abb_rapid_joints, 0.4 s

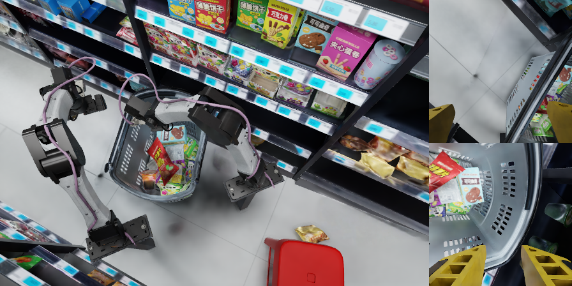R joints 42 113 72 -29 29 -33, 368 -31 -70, 54 -16 -82, 77 -30 57, 36. L joints -3 125 98 -45 0 0, 491 226 -61, 31 -2 -95, -5 -100 0, 93. Camera -185 -23 865, 36 -15 -92, -39 -92 0
T_ROB_R: MoveAbsJ [41.7,112.8,71.9,-29.1,28.6,-33.4], vmax, fine, tool0;
T_ROB_R: g_MoveTo 35.8;
T_ROB_L: MoveAbsJ [-2.6,125.1,98.1,-44.8,0.2,0.0], vmax, fine, tool0;
T_ROB_L: g_MoveTo 93.4;

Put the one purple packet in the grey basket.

Stop;
